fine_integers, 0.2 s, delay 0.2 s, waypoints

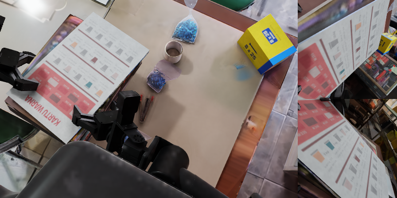R 231 214 165, 33 81 -48, 58 -57 -58, 107. L 238 373 165, 29 -83 -48, -61 -54 58, 107. Camera 158 -4 934, 20 11 -97, 48 -88 0
23141,21413,16548,-21004,-4956,-7401,10660,23799,37306,16519,20793,-5549,7172,10660

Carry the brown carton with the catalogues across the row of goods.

23640,17629,19305,-20543,-4895,-7436,10660,24536,28405,18797,20152,-5747,7035,10660
